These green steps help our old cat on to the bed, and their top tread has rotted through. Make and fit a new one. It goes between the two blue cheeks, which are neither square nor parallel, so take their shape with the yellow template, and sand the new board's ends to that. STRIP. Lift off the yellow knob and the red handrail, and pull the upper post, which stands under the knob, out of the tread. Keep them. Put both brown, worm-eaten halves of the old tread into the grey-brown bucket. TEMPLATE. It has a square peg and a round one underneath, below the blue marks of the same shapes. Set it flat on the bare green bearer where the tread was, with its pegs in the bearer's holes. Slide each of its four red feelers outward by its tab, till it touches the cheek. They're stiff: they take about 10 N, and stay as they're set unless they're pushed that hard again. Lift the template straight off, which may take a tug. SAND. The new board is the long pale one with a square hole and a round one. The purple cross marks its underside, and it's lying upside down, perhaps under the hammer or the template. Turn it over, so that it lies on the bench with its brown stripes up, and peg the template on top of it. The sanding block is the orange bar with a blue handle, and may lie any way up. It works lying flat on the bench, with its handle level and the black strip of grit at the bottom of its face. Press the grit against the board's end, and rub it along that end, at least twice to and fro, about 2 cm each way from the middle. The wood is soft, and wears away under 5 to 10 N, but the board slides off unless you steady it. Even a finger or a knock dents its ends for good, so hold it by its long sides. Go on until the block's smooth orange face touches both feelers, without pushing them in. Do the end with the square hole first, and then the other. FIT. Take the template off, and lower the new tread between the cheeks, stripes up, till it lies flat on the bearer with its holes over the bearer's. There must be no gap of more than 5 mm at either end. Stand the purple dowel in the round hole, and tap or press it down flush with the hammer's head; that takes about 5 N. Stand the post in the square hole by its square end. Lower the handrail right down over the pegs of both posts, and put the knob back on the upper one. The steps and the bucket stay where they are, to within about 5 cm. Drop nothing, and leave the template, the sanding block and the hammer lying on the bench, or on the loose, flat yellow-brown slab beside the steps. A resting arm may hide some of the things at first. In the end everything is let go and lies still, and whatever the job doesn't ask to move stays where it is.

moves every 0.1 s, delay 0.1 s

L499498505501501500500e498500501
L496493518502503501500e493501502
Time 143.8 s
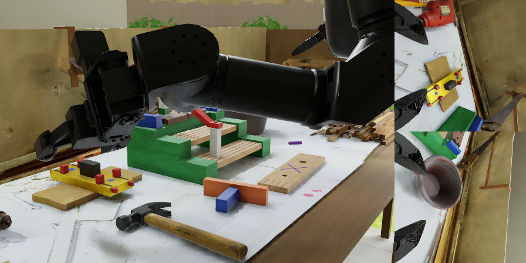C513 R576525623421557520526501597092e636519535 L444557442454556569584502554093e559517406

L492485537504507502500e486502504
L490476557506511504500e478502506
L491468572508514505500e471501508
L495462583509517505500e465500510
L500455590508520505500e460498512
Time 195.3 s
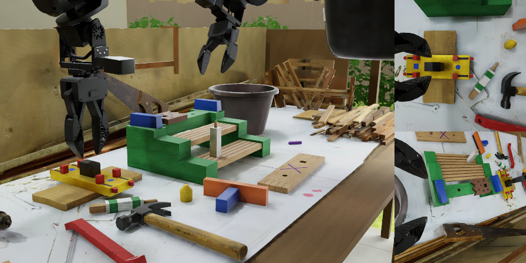C513 R508539582474587459432514572081e605468592 L442568479501600499443500418041e482457436

R450525421508491498500e436504469
R459521424510490499500e441501465
R466516432511490500500e449498464
R475511444510492500500e459496467
R482507459509494501500e470496473
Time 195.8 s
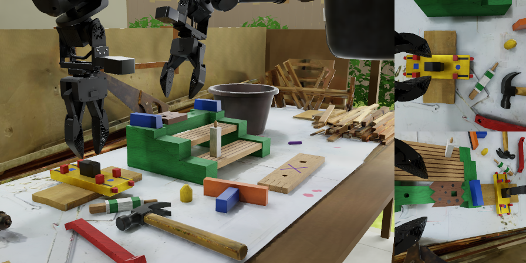C513 R486550545481593469422505562081e577470577 L442568479501600499443500418041e482457436

R490504477506496501500e483497483
R496501491e493499493
hold
hold
hold
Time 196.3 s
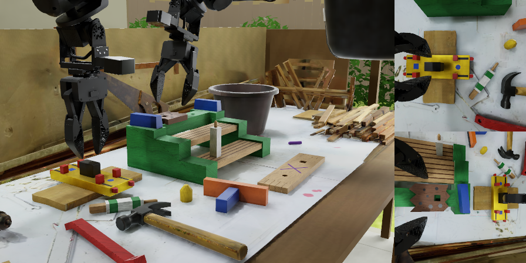C513 R482552536482595475419500559081e570469570 L442568479501600499443500418041e482457436

hold
R499509499e499505496
R497525497e498513490
R499531495e498516488
R502520496e499509493
R501507499
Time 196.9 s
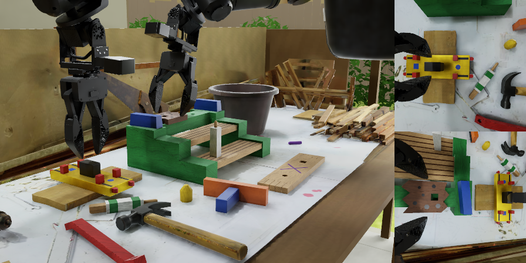C513 R481560536482595475419499559081e569472568 L442568479501600499443500418041e482457436

hold
hold
hold
R500500499500500500474
R500500499500500500474
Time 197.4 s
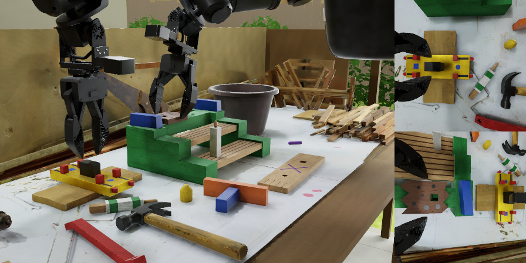C513 R481561536482595475419500559079e569473568 L442568479501600499443500418041e482457436

R500500499500500500479
R501500500500500500486
R501500500500500500486
R500500500500500500486
R500497501
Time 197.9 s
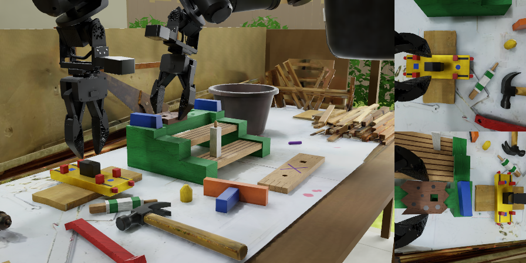C513 R481561535482595475419500559070e569473568 L442568479501600499443500418041e482457436

R500493501
R500489500
R499489501
R499493501
R500497501
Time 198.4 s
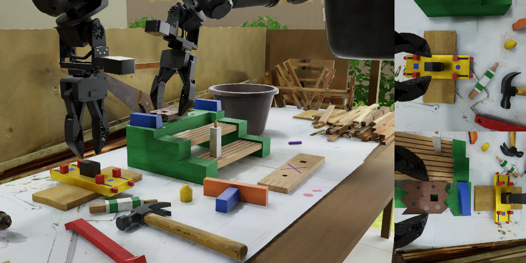C513 R481557535482595475419499559070e569471568 L442568479501600499443500418041e482457436

R500499500
hold
hold
R503494507498501499490e504498506
R513481522493503497490e515494519
R523464542489506496490e529489535
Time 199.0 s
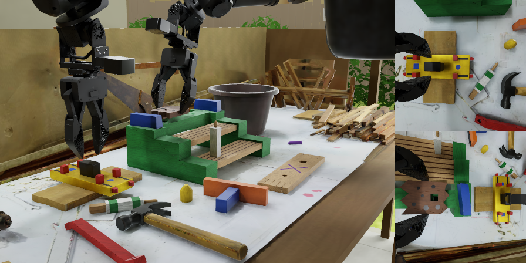C513 R483555537483595472419503559070e571470571 L442568479501600499443500418041e482457436

R530449555487507497490e540484542
R533442553487506498490e544482540
R530446545489505500490e540484532
R520463528493503501490e528489519
R508484511e512495508
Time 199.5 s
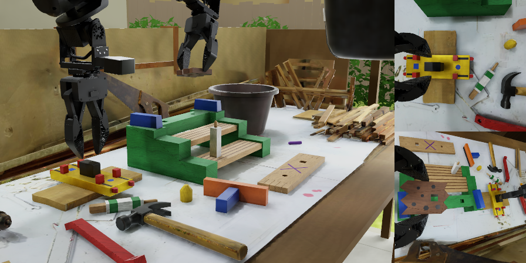C513 R500530561484587454427520565070e589464588 L442568479501600499443500418041e482457436

R501496500
hold
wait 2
R506504512501502500490e508502503
R521515544505507501490e528507510
R544528583510513501490e554511517
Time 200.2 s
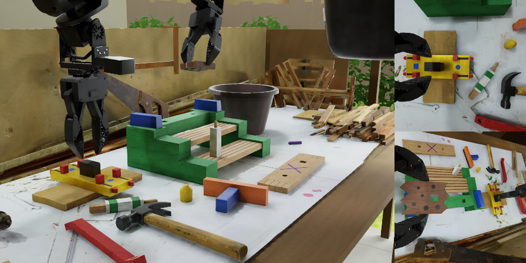C513 R502530565482588455427519566070e595463590 L442568479501600499443500418041e482457436

R567533606514516499490e571510517
R580528606516516497490e574504512
R577518588516513496490e564498506
R554509555511507497490e542496502
R523504520504502499490e518498500
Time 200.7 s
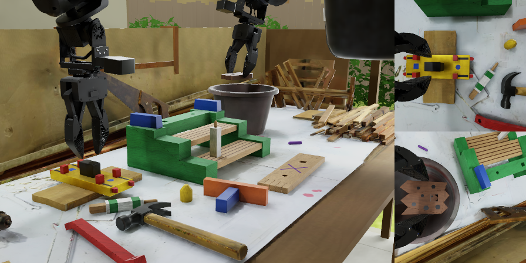C513 R535542613478596484446501584070e624465596 L442568479501600499443500418041e482457436

R504501503
hold
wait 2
R499513499e497503499
R497543497499499499490e489508498
R500576494497499498490e480515496
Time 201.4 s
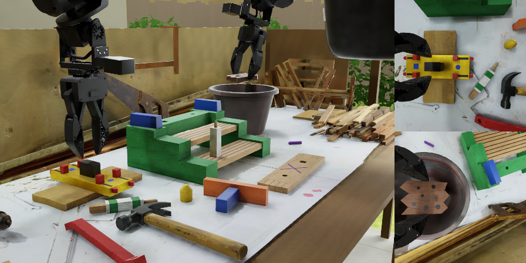C513 R537546616477596486446499584070e627466596 L442568479501600499443500418041e482457436

R505590497e476517494
R509580503501502498490e479515494
R510551506503502498490e486510496
R506520503e495504498
R501503502
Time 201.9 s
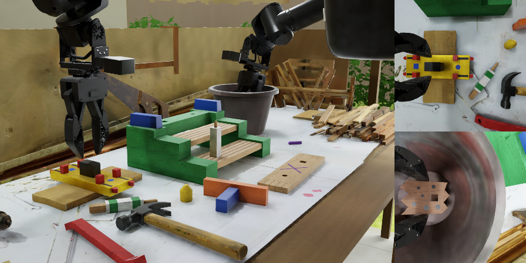C513 R538580615478597486447500585070e618472593 L442568479501600499443500418041e482457436

hold
hold
hold
R499500500500500501514
R499500500500500500513
R500500500500500500510
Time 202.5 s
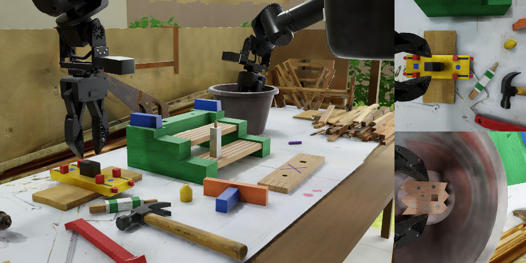C513 R538580615478597487447500585074e618472593 L442568479501600499443500418041e482457436

hold
hold
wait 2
R501499500
R501497500
R500497501
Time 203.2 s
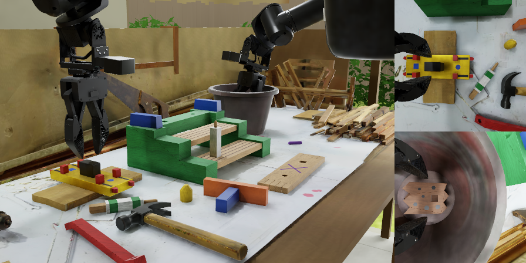C513 R538580615478597487446500584081e618472593 L442568479501600499443500418041e482457436

R500498501
hold
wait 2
R496487499499499501500e501495502
R489458495497496502500e507483506
R482425490497493504500e514470510
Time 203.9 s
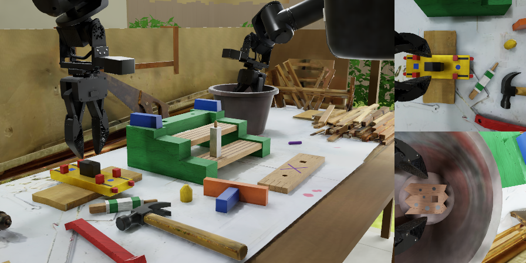C513 R538576614478596484445501584081e620470594 L442568479501600499443500418041e482457436

R481406487498492506500e519464510
R488412485498491506500e521467507
R495441489499494504500e515478504
R498475496500498502500e507491501
R500495498
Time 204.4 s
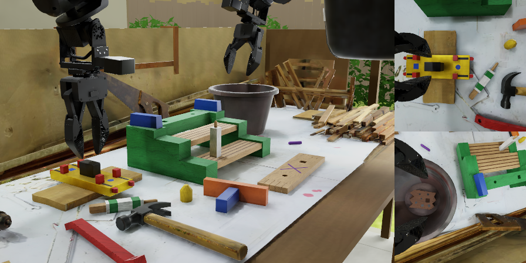C513 R533540608474594478436500577081e627457598 L442568479501600499443500418041e482457436

hold
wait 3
L500508500499500499505
L499514500498500498505
L500515499498500498500
L499511498
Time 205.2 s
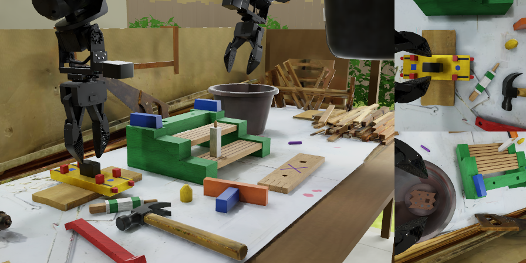C513 R533540608474594478436500577081e627457598 L442571480503600498442501418044e483459440

L499509498
L500508498
L500508499
L499508499e503506509
L499507499
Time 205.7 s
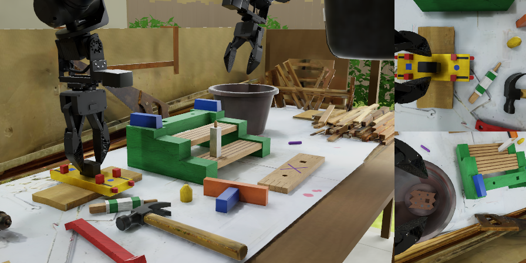C513 R533540608474594478436500576081e627457598 L442576480504600498442501418045e484462444

L500507499
L500504499e503506507
L499502499e502504506
Le502503506
Le502503506
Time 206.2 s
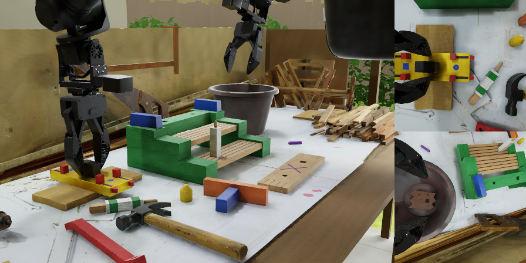C513 R533540608474594478436500576081e627457598 L442578480504600498443500418045e485463445

Le502503505
Le502503505
Le502503505
Le502503505
Le502502505
Le502502505
Le502502505
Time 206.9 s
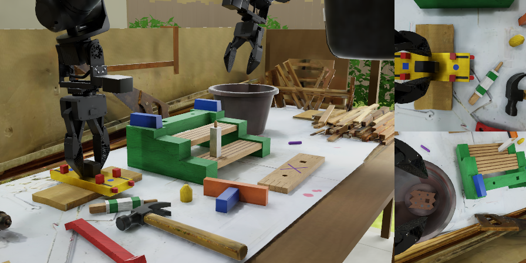C513 R533540608474594478436500576081e627457598 L442578479504600498443500418045e485464446

Le502502505
Le502502505
L500500501499500500464e502501506
L500500501499500499464e502501506
L500500500500500499472
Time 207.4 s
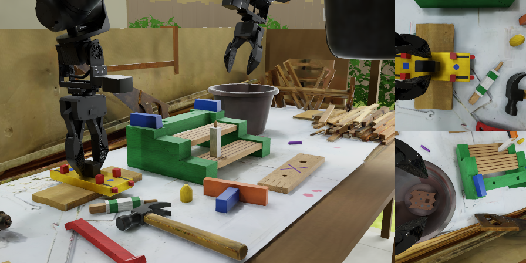C513 R533540608474594478436500576081e627457598 L442578480504600497442500418031e485464446

L500500499500500500486e500500498
L501500500500500500486
L501500500500500500486
L501490500
L501480500
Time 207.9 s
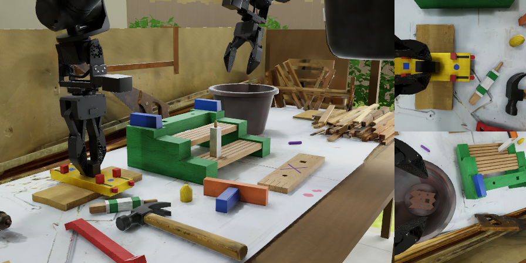C513 R533540608474594478436500576081e627457598 L442578479504600497442500418024e485463445

L499465504501493500490
L498456508501485501490
L502452512502482501490
L505451516502482501490
L511453522502482500490
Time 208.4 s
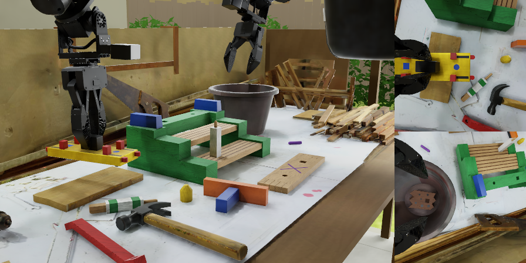C513 R533540608474594478436500576081e627457598 L444561480505600496462498408024e482455433

L514455527502482500490
L519460532502482501490
L521463535502482501490
L522470534502485500490
L520476533501487501490
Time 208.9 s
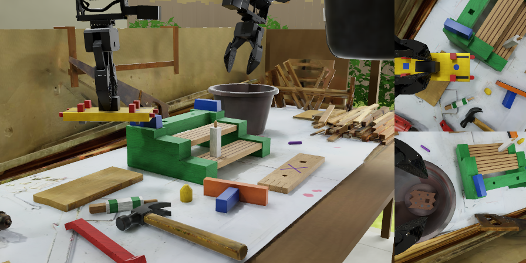C513 R533540608474594478436500576081e627457598 L453543493506600499496499400024e481448423

L516481527501489501490
L518483529502489501490
L518484531501487501490
L518485530501489500490
L519487531501490500490
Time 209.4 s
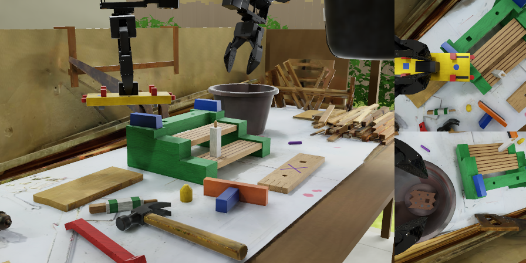C513 R533540608474594478436500576081e627457598 L462537506505600500521499402024e481446427

L519489532501487501490
L519490530501489501490
L521493531501490500490
L521496532501487500490
L520496530502489501490e503508525
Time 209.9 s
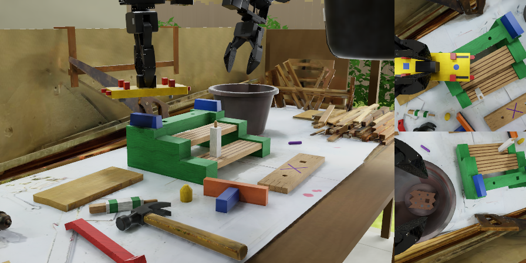C513 R533540608474594478436500576081e627457598 L471535521505600501546498411024e482446440

L520498530501489501490e505509527
L521500532501487500490
L520500531501489500490
L519504529501489500490
L518508529502487500490
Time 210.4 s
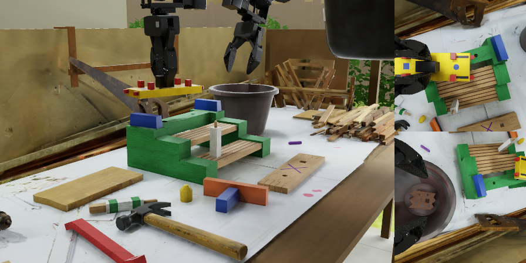C513 R533540608474594478436500576081e627457598 L480537533503600501562499422024e485450453

L518508527501488500490
L514509521501490499490
L509510515501492499490
L506510510501493500490
L505508509501494500490
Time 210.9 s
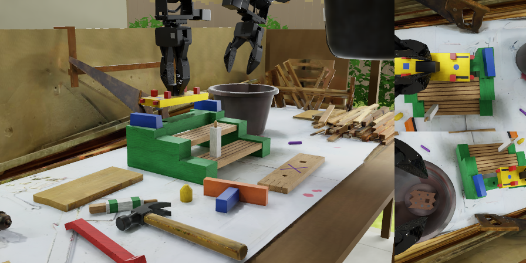C513 R533540608474594478436500576081e627457598 L486544542503600502576499435024e490457465

L505505509501496499490
L503503508501496500490
L502501507501496500490
L503500506
L501500504
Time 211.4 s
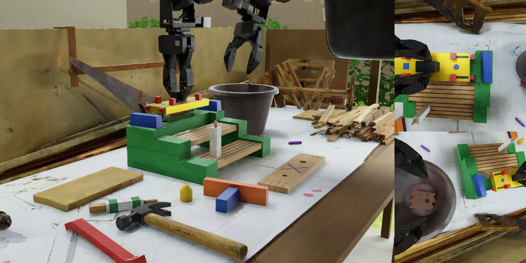C513 R533540608474594478436500576081e627457598 L488549544502600502581499441024e493461468

L500502503
L500502503
L500499504
L500497504
L500496504
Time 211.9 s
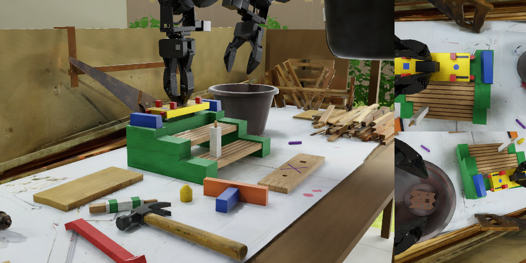C513 R533540608474594478436500576081e627457598 L488551544503600502581499441024e494462469

L500496504
L500495504
L500495504
L500496503
L500497502
L500498501
hold
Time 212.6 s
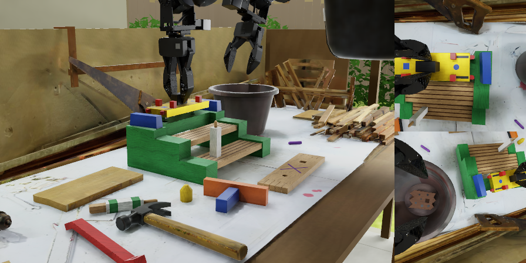C513 R533540608474594478436500576081e627457598 L488550545503600503581500441024e494462469

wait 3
L499502500
L499504499
L499506498
L499507498
L499507499
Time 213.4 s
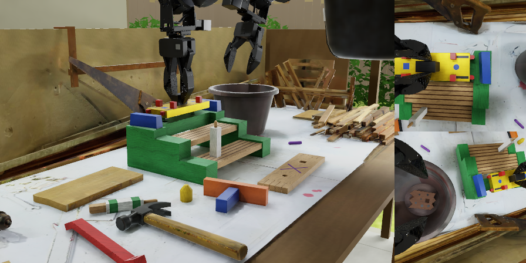C513 R533540608474594478436500576081e627457598 L488551545503600503581500441024e494463469

L499508499
L500509498
L500510499
L500511499
L500510499
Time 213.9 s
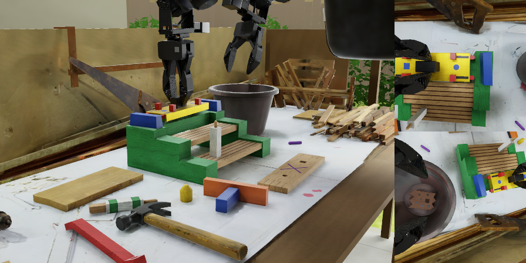C513 R533540608474594478436500576081e627457598 L488553544503600503581499442024e494464469

L500505500
L500503499
L500503499
L500503499
L500503499
L500502499
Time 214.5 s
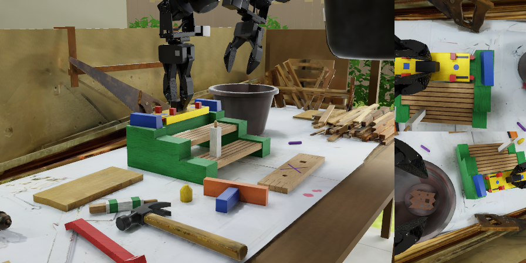C513 R533540608474594478436500576081e627457598 L488555545503600503581500441024e494465469

hold
hold
L499501500500501500522
L499501500500501500522
L500501499500500500518
L501501498500499500507
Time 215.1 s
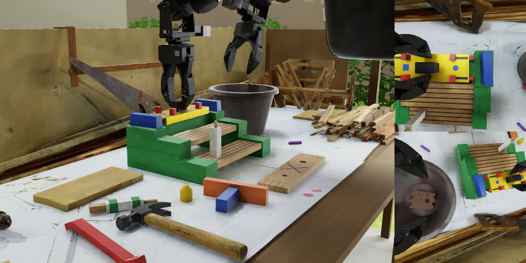C513 R533540608474594478436500576081e627457598 L488555545502600504580501441040e494465469

L502501498
L502501499
hold
hold
L504500505506500495500
L508500510512500490500
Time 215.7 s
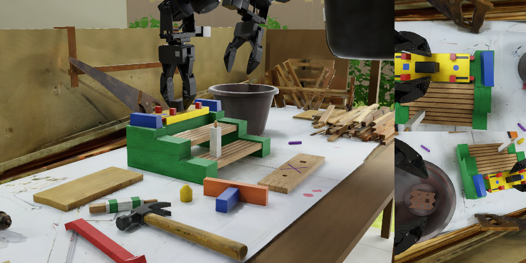C513 R533540608474594478436500576081e627457598 L488555545503600506581500441044e494466467

L508500511515500489500
L509500511515500489500
L510500511515499489500
L508499511515499489500
L509499509511496492500
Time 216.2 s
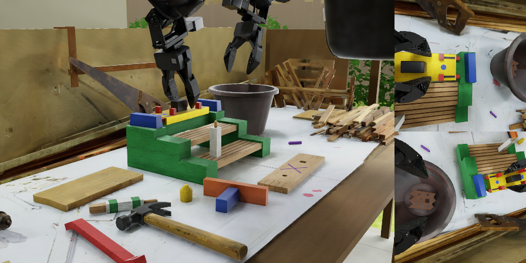C513 R533540608474594478436500576081e627457598 L493555551522593531580500441044e491474454

L507500507506492495500
L511498507503491497500
L509498506502490499500
L511497507501491499500
L514495510502492499500
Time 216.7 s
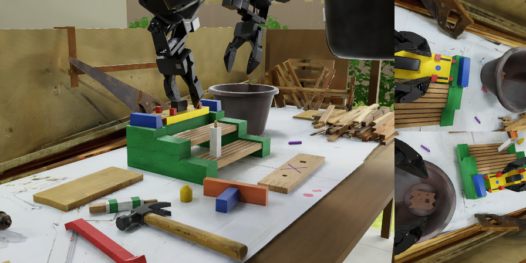C513 R533540608474594478436500576081e627457598 L494555553521589541589500455044e492480449

L517494512503493499500
L518494512503495498500
L515494510502498498500
L514494509502509498500
L514494510502518498500
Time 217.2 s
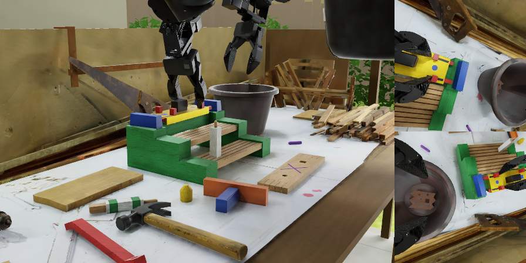C513 R533540608474594478436500576081e627457598 L496555555516589544594501465044e494484450

L511495510502521499500
L511495509502521500500
L510495509502520500500
L509496509502520500500
L509496509501514500500
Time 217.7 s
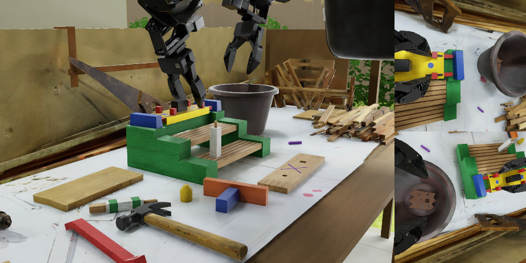C513 R533540608474594478436500576081e627457598 L498555556530588537577500437045e492477453

L509496508501508500500
L510496509502500499500
L511495509503493499500
L513494509502487499500
L514494508502485499500
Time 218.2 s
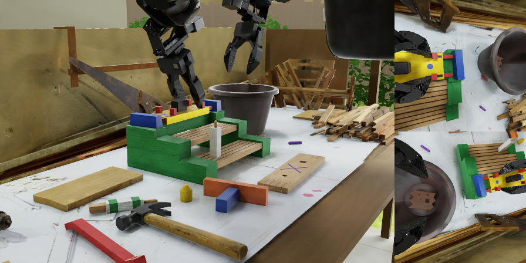C513 R533540608474594478436500576081e627457598 L498555557529589536579500438045e492476454

L513494508502492499500
L512494507
L511494507502502498500
L511494507502502498500
L511494507502502498500
L511494507502502499500
L511494507502503499500
L512494507502503498500
L512494507502503498500
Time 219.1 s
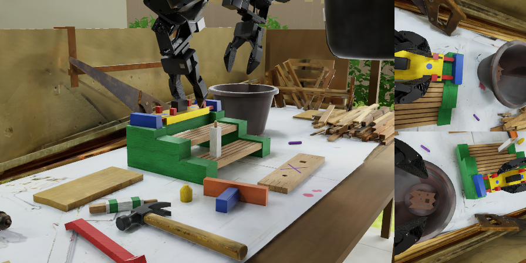C513 R533540608474594478436500576081e627457598 L498555557524589540586500448045e493479453

L511494507502502499500
L511494507502502499500
L512494507502502499500
L511494507502503498500
L511494507503503498500
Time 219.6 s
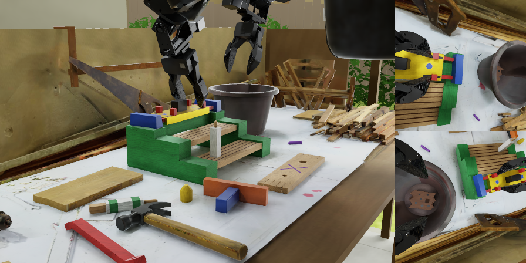C513 R533540608474594478436500576081e627457598 L498555557524589540586500449044e493479453

L511494507502502499500
L511494507502502499500
L511494507502502499500
L511494507502503499500
L511494507502503498500
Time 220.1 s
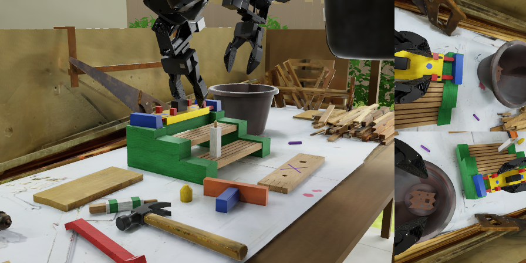C513 R533540608474594478436500576081e627457598 L498555557524589540586500449044e493479453

L505496504501504499540
L499497500500504500540
L499491500500503500540
L497485499500501501522
L501476494497494496510
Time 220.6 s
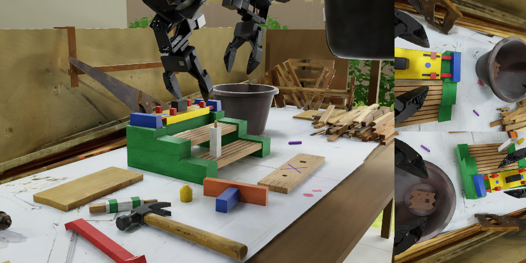C513 R533540608474594478436500576081e627457598 L499553557526588539583499445086e492477453

L507470489494489490500
L509470485495487488500
L511475481495487488500
L514481476495487487500
L516484475496487487500
